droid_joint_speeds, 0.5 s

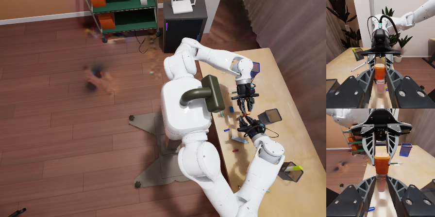R joints -45 -36 27 -103 42 17 49, 367 -3 162, -2 86 -50, 100 1 -2, 24. L joints 62 -40 -52 -104 -38 15 -58, 369 14 214, 1 -94 -35, -100 -1 0, 24. Camera -130 -199 1060, 4 33 -94, 99 -13 0

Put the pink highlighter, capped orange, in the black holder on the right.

[0.00, 0.00, 0.00, 0.01, 0.00, 0.00, 0.00, 1.00, 0.05, -0.05, 0.06, 0.11, 0.07, -0.14, 0.01, 1.00]
